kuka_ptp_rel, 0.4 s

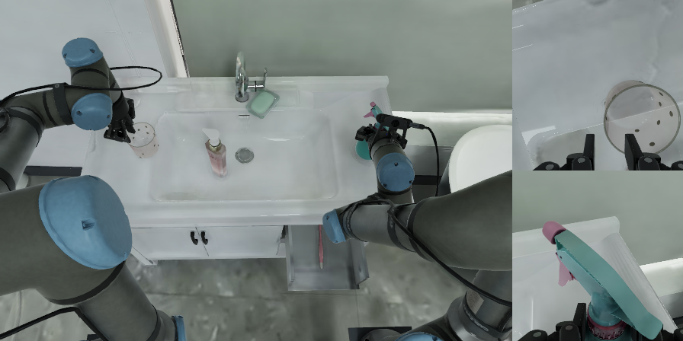R joints -71 -113 -135 26 64 22, 611 -385 109, 79 -21 -58, -26 -97 0, 40. L joints -75 -109 -98 -65 89 -60, 597 346 120, 0 0 -100, 97 -26 0, 29. Camera 36 0 972, 46 -2 -89, -2 -100 1

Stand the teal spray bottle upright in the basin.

R: PTP_REL {A1 7.17, A2 8.50, A3 2.29, A4 -13.50, A5 -5.25, A6 5.57}
R: GRIP(0.5)
